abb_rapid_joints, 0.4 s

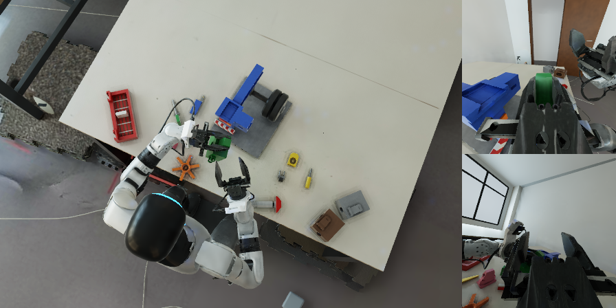R joints 0 -33 24 -20 16 -39 2, 249 -63 248, 59 55 60, 53 -82 23, 62. L joints -34 20 -14 10 -34 11 -58, 314 -27 183, 20 -97 14, -98 -20 3, 26. Camera 27 -169 1398, 21 9 -97, 41 -91 0
T_ROB_R: MoveAbsJ [0.1,-33.1,24.3,-19.8,15.8,-38.8,1.8], vmax, fine, tool0;
T_ROB_R: g_MoveTo 62.0;
T_ROB_L: MoveAbsJ [-33.6,20.0,-14.1,9.8,-33.6,10.9,-58.2], vmax, fine, tool0;
T_ROB_L: g_MoveTo 25.9;

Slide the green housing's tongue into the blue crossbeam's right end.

T_ROB_R: g_MoveTo 61.4;
T_ROB_L: MoveAbsJ [-24.0,9.5,0.2,-5.5,-49.1,8.4,-41.3], vmax, fine, tool0;
T_ROB_L: g_MoveTo 0.0;
